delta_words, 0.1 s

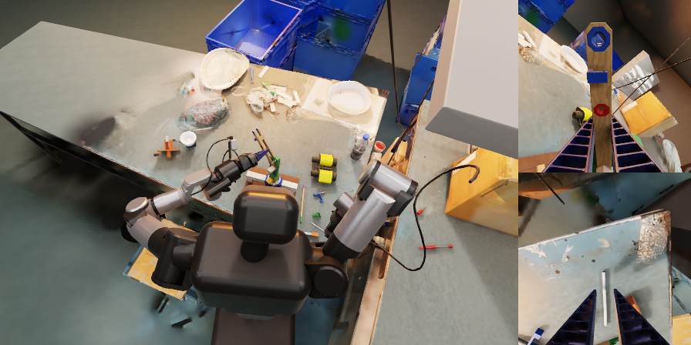R 319 1192 368, 0 100 0, -60 0 -80, 24. L 42 976 652, 78 1 63, 40 -79 -47, 20. Camera 1221, 1 87 49, 100 -1 0

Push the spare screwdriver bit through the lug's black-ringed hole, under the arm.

R down 8 away 1 tipaway 0 close 1 L close 20
